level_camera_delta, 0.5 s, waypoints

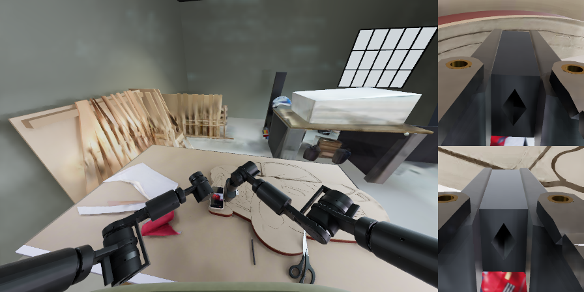R 37 688 579, -9 87 48, 2 48 -88, 0. L -67 680 588, 7 86 50, 0 -50 87, 0. Base. Camera 751, 0 50 87, 100 0 0

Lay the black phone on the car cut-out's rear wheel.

R500500500500500500500 L500500500 B525499500
